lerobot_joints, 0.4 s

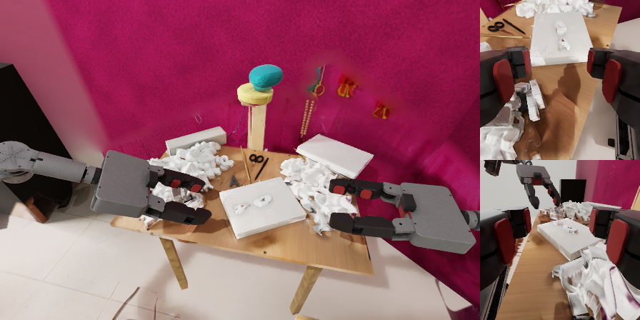R joints 125 -43 46 45 -30 83 -114, 546 -279 149, 28 95 -12, 96 -29 0, 106. L joints -133 -46 148 -86 75 -48 -118, 593 113 103, 20 -79 -58, -97 -22 -4, 106. Torso joints 384. Base. Camera 133 -2 668, 76 -1 -65, -1 -100 0
{"right_j1.pos": 124.7, "right_j2.pos": -43.3, "right_j3.pos": 46.3, "right_j4.pos": 44.9, "right_j5.pos": -30.2, "right_j6.pos": 82.6, "right_j7.pos": -113.5, "right_grip.pos": 100, "left_j1.pos": -133.1, "left_j2.pos": -46.2, "left_j3.pos": 147.7, "left_j4.pos": -85.7, "left_j5.pos": 75.5, "left_j6.pos": -48.1, "left_j7.pos": -117.9, "left_grip.pos": 100, "t1.pos": 383.7, "forward.pos": 0.0, "left.pos": 0.0, "turn_left.pos": 0.0}

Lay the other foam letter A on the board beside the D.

{"right_j1.pos": 124.7, "right_j2.pos": -43.3, "right_j3.pos": 46.3, "right_j4.pos": 44.9, "right_j5.pos": -30.2, "right_j6.pos": 82.6, "right_j7.pos": -113.5, "right_grip.pos": 100, "left_j1.pos": -135.0, "left_j2.pos": -36.3, "left_j3.pos": 143.9, "left_j4.pos": -87.7, "left_j5.pos": 74.3, "left_j6.pos": -59.5, "left_j7.pos": -117.5, "left_grip.pos": 100, "t1.pos": 383.7, "forward.pos": 0.0, "left.pos": 0.0, "turn_left.pos": 0.0}
